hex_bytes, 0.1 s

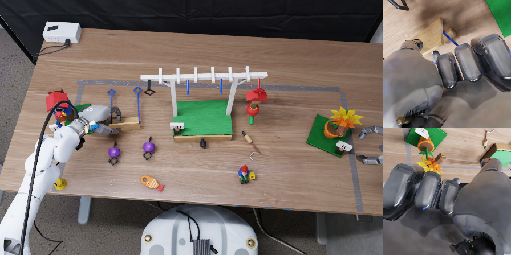R 468 854 348, -51 85 15, -35 -5 -94, 52, tips -51 -134 238, -48 -195 237, -20 -146 137, 1 -146 132, 19 -154 122. L -262 1081 534, 38 93 4, -11 0 99, 26, tips -34 152 232, -33 187 233, -8 146 136, 12 148 130, 31 153 121. Camera 1133, 0 90 43, 100 0 0

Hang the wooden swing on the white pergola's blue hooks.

8008008008008008006E2800800800800800800800800800800800800800800800808800823800800800BD2800800800800800800800800800800800800800800800
